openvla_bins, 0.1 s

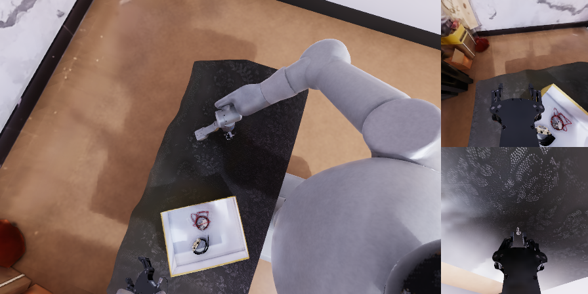R 29 -66 1029, 0 18 98, -32 -93 17, 24. L -287 418 729, -71 -27 65, 48 -86 18, 69. Camera 1021, 0 -18 -98

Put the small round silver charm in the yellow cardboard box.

128 128 131 128 128 129 87 128 128 128 128 128 128 255
